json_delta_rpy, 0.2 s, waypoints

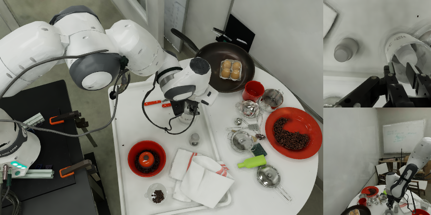R 650 19 135, 1 3 -100, 9 100 3, 24. Camera 338 -471 1252, 16 43 -89, 94 -34 0

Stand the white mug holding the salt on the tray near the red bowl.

{"arm": {"position": {"x": 2.4, "y": -10.0, "z": -4.5}, "rotation": {"roll": -1.2, "pitch": 0.8, "yaw": -0.5}, "grip": 0.27}}
